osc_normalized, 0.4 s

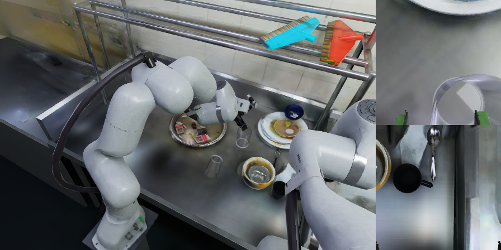R 352 -289 373, 40 -2 -91, 4 -100 3, 87. L 654 55 123, 38 -31 -87, -65 -76 -1, 52. Camera -274 -129 984, 64 35 -69, 48 -88 0

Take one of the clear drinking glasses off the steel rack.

[0.000, 0.300, -0.143, -0.006, 0.118, 0.019, -1.00, 0.008, 0.012, -0.143, 0.000, 0.000, 0.000, -0.19]
